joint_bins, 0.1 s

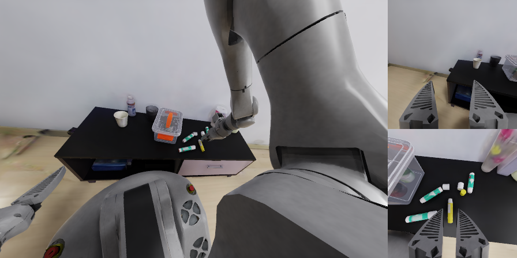R joints 78 17 141 -146 -168 26 44, 365 -428 369, 36 -7 -93, -21 -98 0, 40. L joints 128 -3 -7 -163 -4 17 -5, 327 259 433, 92 1 -39, 1 -100 0, 119. Base. Head -32 48. Camera 45 -7 873, 56 -50 -66, -43 -86 28

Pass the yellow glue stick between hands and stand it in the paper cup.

124 125 131 134 130 128 126 85 128 129 127 130 127 125 125 154 128 128 128 128 128
